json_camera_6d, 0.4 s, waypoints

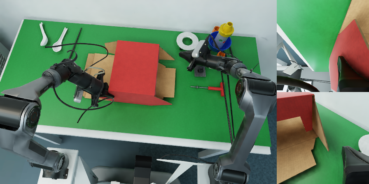R 202 -173 947, -78 -31 54, 53 -79 31, 0. L -113 13 842, 58 38 72, 12 -92 38, 3. Camera 861, 0 -38 -93
{"right": {"position": [0.202, -0.173, 0.947], "rotation": [-0.328, -0.530, -0.782, 0.532, -0.788, 0.311], "gripper": 0.000}, "left": {"position": [-0.113, 0.013, 0.842], "rotation": [-0.803, 0.141, 0.579, 0.116, -0.916, 0.384], "gripper": 0.003}}

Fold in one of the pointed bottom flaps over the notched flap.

{"right": {"position": [0.167, -0.172, 0.944], "rotation": [-0.333, -0.513, -0.791, 0.476, -0.816, 0.329], "gripper": 0.000}, "left": {"position": [-0.113, 0.015, 0.844], "rotation": [-0.804, 0.142, 0.577, 0.119, -0.913, 0.391], "gripper": 0.000}}
